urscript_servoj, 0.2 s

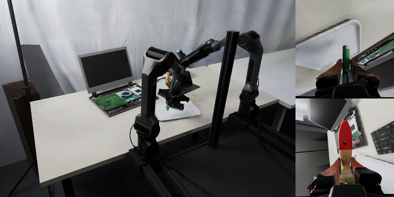R joints 16 96 -61 73 41 -20, 365 -47 190, 37 74 -56, -6 -58 -81, 25. L joints -72 93 -46 49 42 110, 216 46 86, 59 -4 -81, 48 83 30, 18. Camera -639 630 665, 78 -41 -48, -47 -88 0
servoj([0.2833, 1.6770, -1.0650, 1.2674, 0.7111, -0.3477]) # right
rq_move(190) # right
servoj([-1.2480, 1.6288, -0.8095, 0.8468, 0.7416, 1.9151]) # left
rq_move(208) # left

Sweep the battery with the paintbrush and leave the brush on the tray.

servoj([0.3422, 1.6655, -0.9352, 1.4142, 0.6306, -0.4935]) # right
rq_move(255) # right
rq_move(255) # left
